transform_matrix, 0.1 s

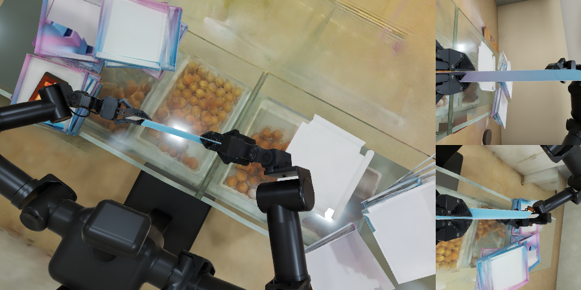R 400 -93 425, -11 76 -65, 98 17 4, 3. L 369 134 252, 18 -98 -9, -98 -17 -8, 4. Camera 363 -149 1325, 4 2 -100, 47 -88 0
right matrix: -0.143 0.984 -0.107 0.400 0.631 0.174 0.756 -0.093 0.762 0.040 -0.646 0.425; gripper: 0.003
left matrix: -0.066 -0.982 0.180 0.369 -0.101 -0.173 -0.980 0.134 0.993 -0.082 -0.087 0.252; gripper: 0.004

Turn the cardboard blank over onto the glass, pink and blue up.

right matrix: -0.185 0.981 -0.060 0.386 0.623 0.164 0.765 -0.096 0.760 0.104 -0.641 0.424; gripper: 0.000
left matrix: -0.165 -0.971 0.172 0.366 -0.119 -0.154 -0.981 0.133 0.979 -0.182 -0.091 0.252; gripper: 0.000
